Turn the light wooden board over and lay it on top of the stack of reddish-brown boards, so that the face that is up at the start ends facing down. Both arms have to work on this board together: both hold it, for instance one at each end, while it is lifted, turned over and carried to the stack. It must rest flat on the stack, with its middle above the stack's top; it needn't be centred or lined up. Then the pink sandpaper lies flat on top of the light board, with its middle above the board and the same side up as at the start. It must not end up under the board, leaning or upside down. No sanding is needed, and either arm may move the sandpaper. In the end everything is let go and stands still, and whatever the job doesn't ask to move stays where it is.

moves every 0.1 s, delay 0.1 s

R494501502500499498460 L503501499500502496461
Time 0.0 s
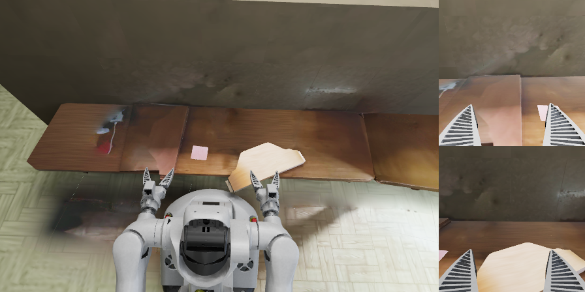C563 R563781360501536593600499499119e540732199 L432781361501536593600501499119e428727198

R488501505500497497460 L506501498500504492461
R481502508501495495478 L509502496499506488480
R476502510501495493500 L512503495498508484505
R474502511501495493500 L513505495497508484500
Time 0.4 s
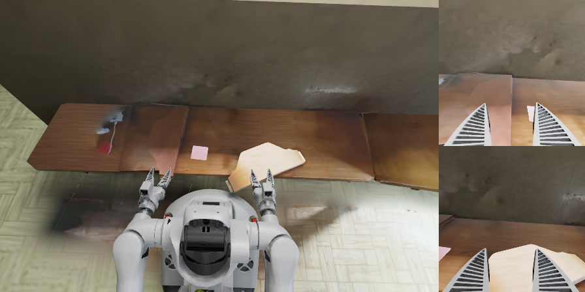C563 R557782362499536593600494504076e543734200 L435781360513536593599487492078e427727198

R475502511501494493500 L512505495496508484500
R475503511502494493500 L513504495495508484500e480508507
R475503510502494493500 L514504496494508485500e476509509
R475502510501495493500 L515504495493509486500
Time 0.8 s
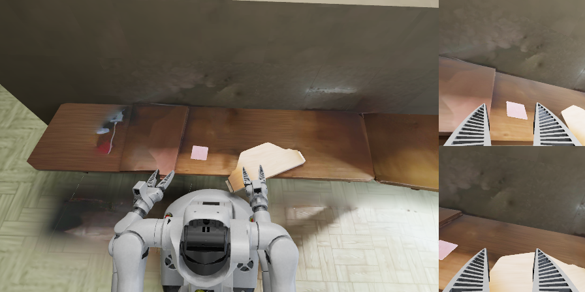C563 R547783367495534594598484511076e547739202 L439782358531536588591463483079e422729200

R475502511501495493500 L514504495493509485500
R476502511502494493500 L514504495493509485500
R475502511502494492500 L514504496492509486500
R475502511502495492500 L514504496491509487500
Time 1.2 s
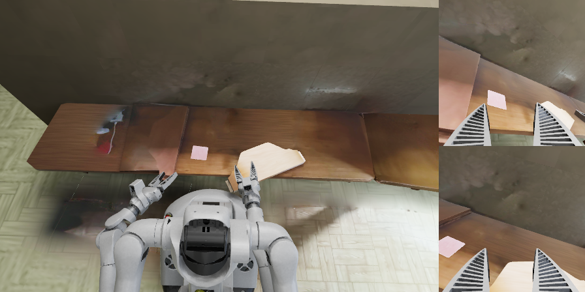C563 R537784371491533594595474518076e551745205 L445783355549536579578442478079e412734206

R476502511502495493500 L513504496490509488500
R477502511502495493500 L513505496489509489500
R478503510503494492500 L513506496488509489500
R480503509503494491500 L514507496488509490500
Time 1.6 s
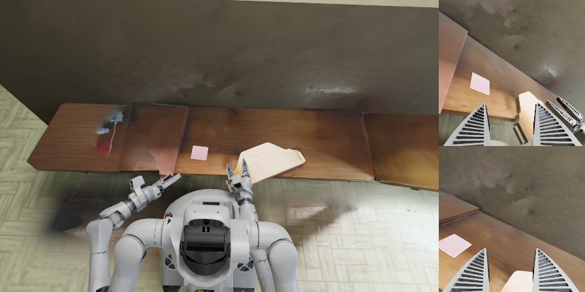C563 R527785375487532594590464524076e555751211 L451784353565536567563425479079e401738216

R480504508503493491500e505513513 L515508497488508490500e460492533
R482504507503493491500e507512512 L519509497487508491500e456483536
R483505506503492491500 L517514496486509493500
R487506504504491489500 L521516497486509493500
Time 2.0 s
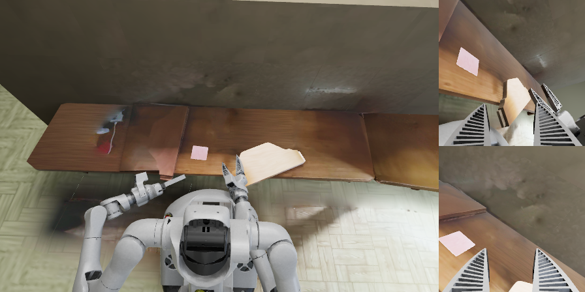C563 R520786378483530594582452531076e558756215 L459787351578536551548413488079e387737229

R491507502504491488500 L525517498486509493500e467486550
R498508498505491488500 L527518500487508495500e472485549
R504508496505491488500 L525522503489506498500
R505508494504493490500 L519516505493504499500
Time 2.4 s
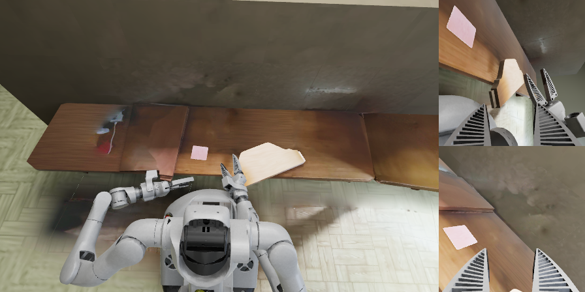C563 R518789378476528593569437536076e567757218 L471794348587536534538407501079e376734247

R510509491503493491500 L519514508495503499500
R516510489504493490500 L524517508495502499500e497506530
R515511486504492491500 L524518509496502500500e499508529
R519512484503493491500 L523518511
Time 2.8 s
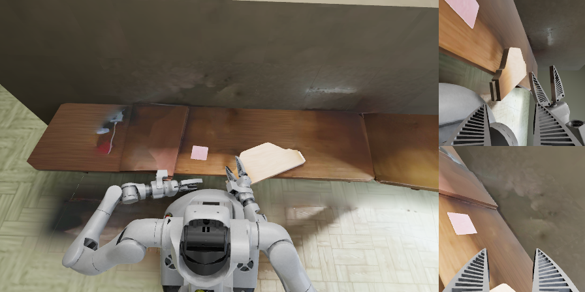C563 R523791376472526592556426538076e578752218 L482802348589537526536407509079e374736259

R523513482503493491500 L525518512500500500500
R524514481503493492500 L526519512
R513511486501495496500 L514510511
R515510486501495496500 L515510511
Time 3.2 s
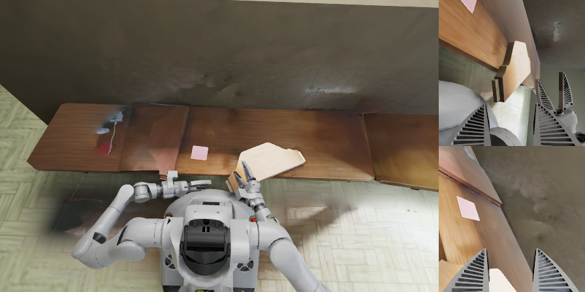C563 R533795371467525591543418538076e588744216 L492809350590537524536407510079e377744266

R525508485503495493500 L522519508
R529513480503494492500 L527521510
R516510485502496495500 L516511511
R516511485502495495500 L516510510
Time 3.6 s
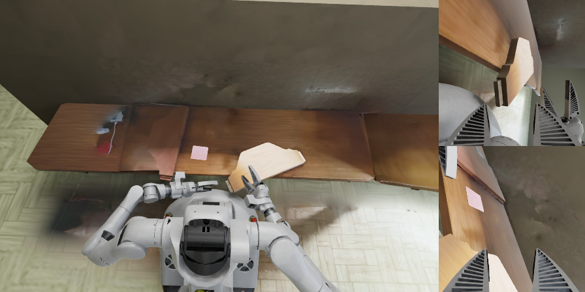C563 R543798366463524590533413536076e594737216 L501816352590537524536407510079e382751269

R524509485504494493500 L522518508
R527512483503494492500 L525519509
R516509486501496496500 L516511510
R513507488502497497500 L513509509
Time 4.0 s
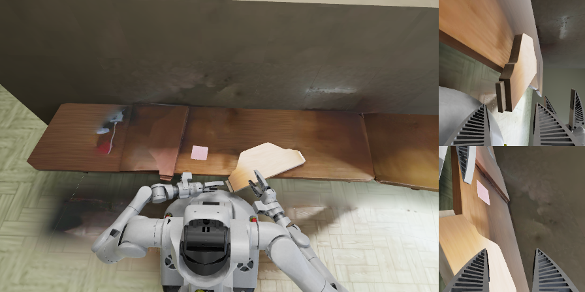C563 R552801361460523589523409534076e598733216 L509823353590537524536407510079e387757272

R514505490503497496500 L513511507
R515506491502497496500 L513509506
R511505492501497497500 L510506506
R508504494501498497500 L509505505
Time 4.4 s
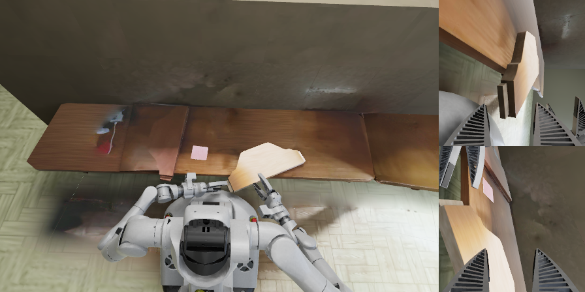C563 R557803357458522588518407532076e600731217 L514827355589538524536407510079e391761274

R506503495501498498500 L507505504
R505502496501498498500 L505504504
R505502496 L504503504
R504502496501499499500 L504503503
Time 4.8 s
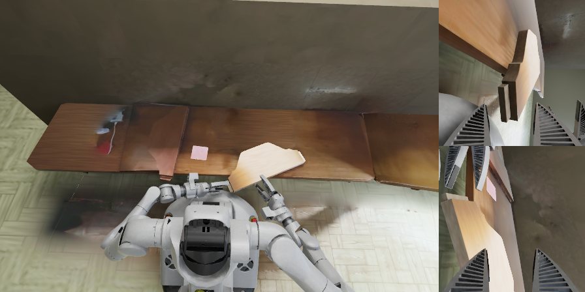C563 R560804356456522587515406531076e601730218 L517829355589537525536407510079e393762275

R504502496501499499500 L505503503
R504502496501498498500 L505503503
R502501498 L503502503
L501501503
